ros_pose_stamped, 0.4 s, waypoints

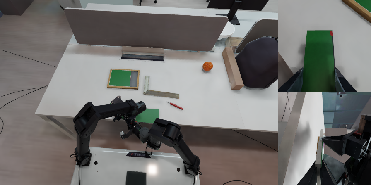R 252 95 50, 67 74 -5, 3 4 100, 9. L 304 141 56, 44 52 -73, 77 -64 1, 52. Camera -101 -7 934, 53 3 -85, 7 -100 1
right_pose: {position: {x: 0.2515, y: 0.0954, z: 0.0503}, orientation: {x: 0.259, y: 0.678, z: 0.642, w: 0.247}}
right_gripper: {position: 0.0088}
left_pose: {position: {x: 0.3036, y: 0.1411, z: 0.0562}, orientation: {x: -0.842, y: -0.397, z: -0.334, w: 0.150}}
left_gripper: {position: 0.0519}

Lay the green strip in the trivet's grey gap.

right_pose: {position: {x: 0.2515, y: 0.0954, z: 0.0497}, orientation: {x: 0.259, y: 0.678, z: 0.642, w: 0.246}}
right_gripper: {position: 0.0403}
left_pose: {position: {x: 0.3033, y: 0.1409, z: 0.0559}, orientation: {x: -0.842, y: -0.397, z: -0.334, w: 0.150}}
left_gripper: {position: 0.0361}
